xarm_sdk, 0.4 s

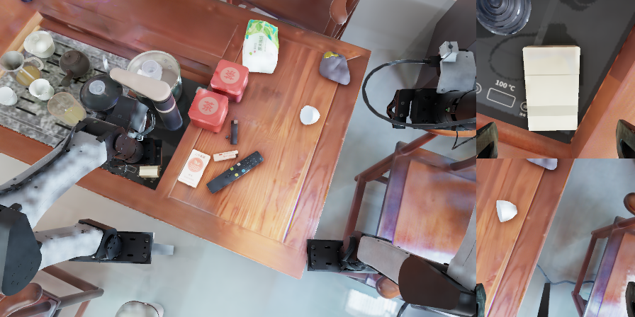R 273 -353 316, 47 -1 -88, 2 -100 2, 98. L 235 246 58, 15 0 -99, 8 -100 2, 83. Camera -6 -11 819, 31 0 -95, 4 -100 1
right.set_servo_cartesian([272.8, -352.7, 316.1, 178.8, -27.9, 2.0])
right.set_gripper_position(850)
left.set_servo_cartesian([234.6, 245.7, 58.0, 179.0, -8.9, 4.8])
left.set_gripper_position(717)

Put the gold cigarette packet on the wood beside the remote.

right.set_servo_cartesian([272.8, -352.6, 316.2, 178.8, -27.9, 1.9])
left.set_servo_cartesian([231.9, 245.8, 40.0, 180.1, -7.5, 4.0])
left.set_gripper_position(710)
